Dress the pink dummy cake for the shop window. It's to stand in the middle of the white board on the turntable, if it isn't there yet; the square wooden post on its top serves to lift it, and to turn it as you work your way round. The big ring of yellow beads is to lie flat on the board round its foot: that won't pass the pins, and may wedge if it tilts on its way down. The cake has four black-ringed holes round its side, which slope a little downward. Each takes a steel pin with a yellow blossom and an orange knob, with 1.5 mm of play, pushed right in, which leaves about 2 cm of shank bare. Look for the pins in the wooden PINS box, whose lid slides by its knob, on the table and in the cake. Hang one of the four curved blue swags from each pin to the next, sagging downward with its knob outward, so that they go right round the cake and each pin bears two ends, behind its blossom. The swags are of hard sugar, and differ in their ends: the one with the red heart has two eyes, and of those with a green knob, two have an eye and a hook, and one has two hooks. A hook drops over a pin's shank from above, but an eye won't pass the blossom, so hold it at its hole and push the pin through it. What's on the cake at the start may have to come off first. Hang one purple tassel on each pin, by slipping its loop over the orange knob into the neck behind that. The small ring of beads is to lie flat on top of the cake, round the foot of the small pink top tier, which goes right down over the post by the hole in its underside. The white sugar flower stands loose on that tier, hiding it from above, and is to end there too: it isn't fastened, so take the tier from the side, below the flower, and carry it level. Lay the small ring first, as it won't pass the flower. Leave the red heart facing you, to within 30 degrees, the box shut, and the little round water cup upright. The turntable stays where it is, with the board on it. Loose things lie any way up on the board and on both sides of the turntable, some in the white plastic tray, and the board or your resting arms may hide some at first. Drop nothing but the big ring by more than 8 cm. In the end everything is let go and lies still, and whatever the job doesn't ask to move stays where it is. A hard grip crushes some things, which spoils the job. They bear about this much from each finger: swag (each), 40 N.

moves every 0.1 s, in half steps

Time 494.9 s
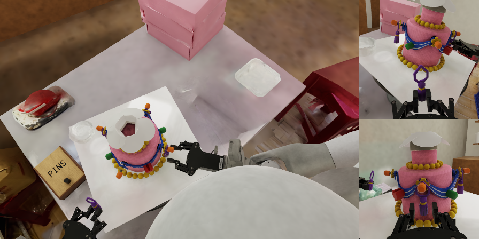C566 R495658298403487518518501598030e628628297 L449663265544524587589475462013e425590154

L563474553544514516490
L558478548538514513490e442548560
L542486533528510508490e456536549
L529492522518508505490
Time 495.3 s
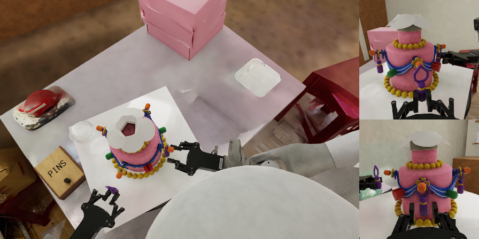C566 R495659298402487518518501598030e628627297 L461658275551504586586498449013e414599165

L512496511508504502490
L504496505
hold
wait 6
R524504497 L504502513499502502490
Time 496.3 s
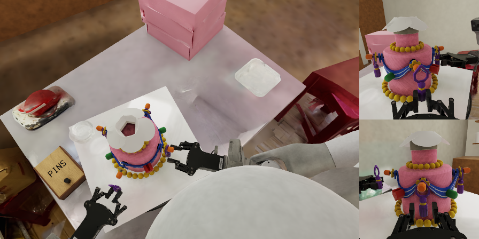C566 R496659298403487518518501598030e628627296 L463658276552502585585499448013e413601167

R549506492 L510504523496504503490
R556512491 L510502523
R549512492 L509498518
R537510494 L505498512500502500490
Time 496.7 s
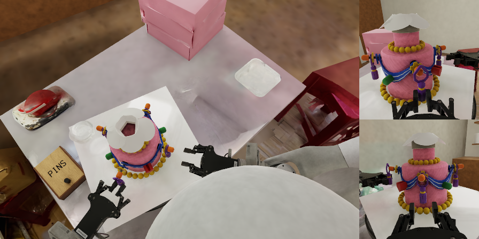C566 R504659296403486518518501598030e632621294 L464659279553504585585499447013e411603169

R519506499 L505500512
R506504501 L505502516
L504502518
L504500518
